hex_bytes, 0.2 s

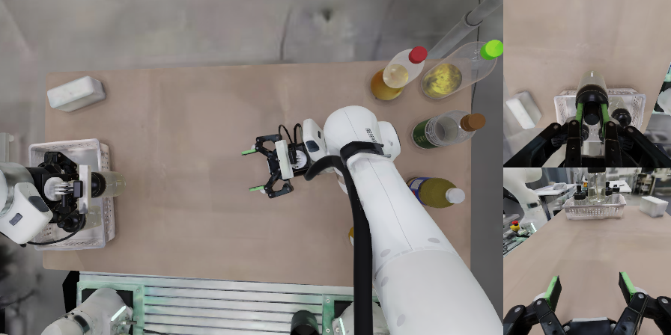R -117 774 0, -95 25 -21, -22 0 98, 82. L -449 615 -30, 0 100 -1, 1 -1 -100, 22. Camera 852, -14 99 1, 99 14 0

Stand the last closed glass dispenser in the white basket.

8008008008008008000006E48167EB80D8087B4FFF
